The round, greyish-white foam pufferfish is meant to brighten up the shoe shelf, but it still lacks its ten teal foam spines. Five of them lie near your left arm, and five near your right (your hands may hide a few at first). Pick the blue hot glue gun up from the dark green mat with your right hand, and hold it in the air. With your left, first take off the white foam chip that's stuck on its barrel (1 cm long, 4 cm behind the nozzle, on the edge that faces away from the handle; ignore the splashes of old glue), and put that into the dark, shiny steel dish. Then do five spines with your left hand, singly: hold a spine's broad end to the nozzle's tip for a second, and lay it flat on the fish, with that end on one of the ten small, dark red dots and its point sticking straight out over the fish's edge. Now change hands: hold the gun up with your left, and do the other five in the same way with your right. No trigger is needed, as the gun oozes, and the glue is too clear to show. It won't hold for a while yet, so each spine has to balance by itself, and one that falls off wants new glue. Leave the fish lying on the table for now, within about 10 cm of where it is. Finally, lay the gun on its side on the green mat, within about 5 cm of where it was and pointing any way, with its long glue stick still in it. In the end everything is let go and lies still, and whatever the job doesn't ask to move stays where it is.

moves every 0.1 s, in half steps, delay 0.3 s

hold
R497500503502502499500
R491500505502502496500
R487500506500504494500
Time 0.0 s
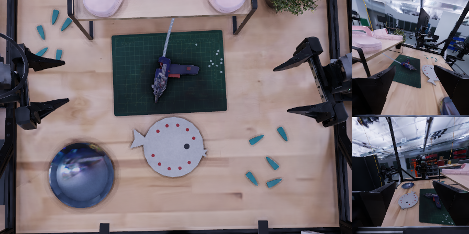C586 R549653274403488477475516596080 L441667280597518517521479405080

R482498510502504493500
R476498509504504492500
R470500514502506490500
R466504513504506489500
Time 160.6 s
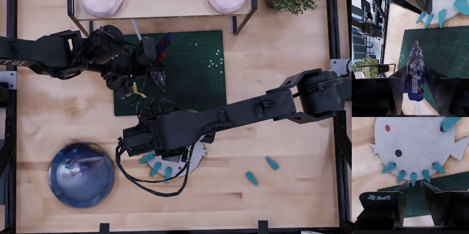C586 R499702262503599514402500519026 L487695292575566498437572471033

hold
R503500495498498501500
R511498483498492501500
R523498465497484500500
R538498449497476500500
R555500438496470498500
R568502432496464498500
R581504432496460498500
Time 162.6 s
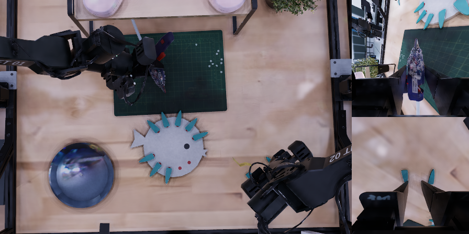C586 R557707232499600502423501436026 L487695292575566498437572471033

hold
hold
hold
hold
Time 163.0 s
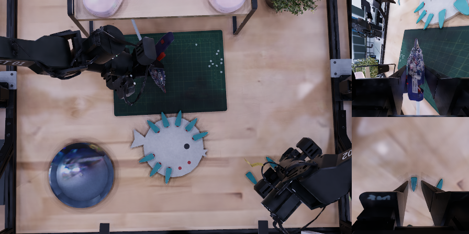C586 R563708233500600501428500430026 L487695292575566498437572471033

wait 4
R500508500
R497514500
R497518500500502500500
R497516500
R500510500
R500504500500500500483
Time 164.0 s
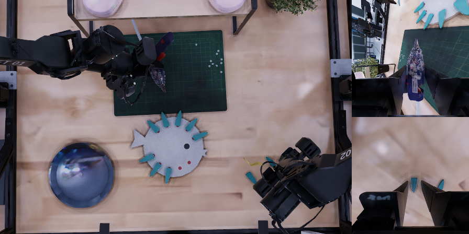C586 R563709233500600501428500431026 L487695292575566498437572471033

R501502502500500500483
R501502502500500500490
R500500500500502500495
R500500500500500500495
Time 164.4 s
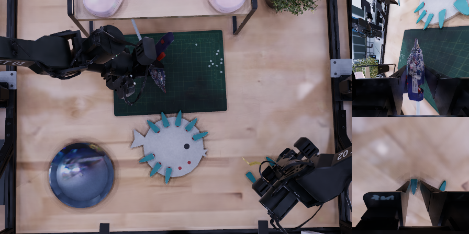C586 R562711233500600500428500431017 L487695292575566498437572471033

R501502502500500500495
R500488500500500500505
R501476502
R499468498
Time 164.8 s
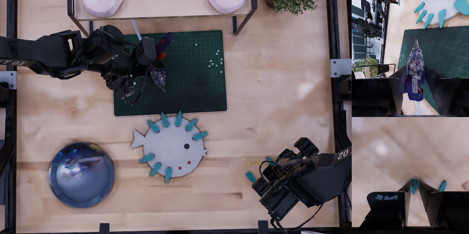C586 R562711233499600500427500431014 L487695292575566498437572471033

R500468500
R500476500
R500488500499546498500
R499496498496590498500
